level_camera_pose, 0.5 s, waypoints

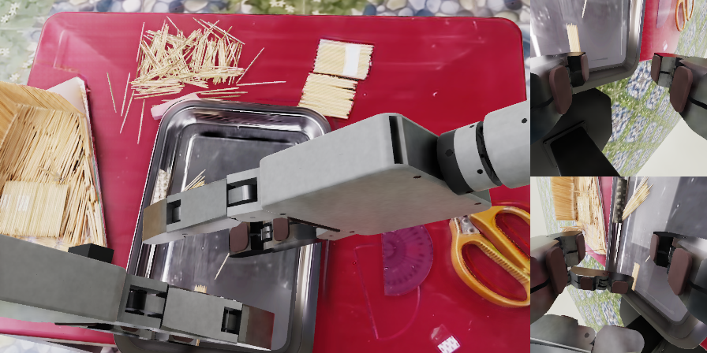R -109 553 148, -77 64 0, 64 77 1, 101. L -87 561 52, 64 76 -9, 75 -65 -11, 102. Camera 611, -7 93 36, 100 7 0
R473638287423564500564577501101 L478640263564576491575435489102

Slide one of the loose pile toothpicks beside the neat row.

R471638281423564500564577501101
